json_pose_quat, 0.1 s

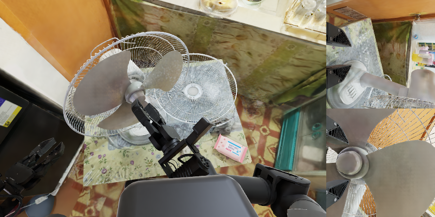R 351 89 373, 81 57 -14, 17 -46 -87, 66. L 242 402 253, 83 -37 -41, -36 -93 10, 36. Camera 143 21 898, 35 1 -94, 2 -100 0
{"right": {"position": [0.351, 0.089, 0.373], "rotation": [0.490, -0.736, 0.176, -0.433], "gripper": 0.066}, "left": {"position": [0.242, 0.402, 0.253], "rotation": [0.142, 0.831, -0.127, 0.522], "gripper": 0.036}}

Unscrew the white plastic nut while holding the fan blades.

{"right": {"position": [0.354, 0.091, 0.375], "rotation": [0.500, -0.733, 0.197, -0.418], "gripper": 0.065}, "left": {"position": [0.239, 0.392, 0.257], "rotation": [0.154, 0.818, -0.114, 0.542], "gripper": 0.035}}
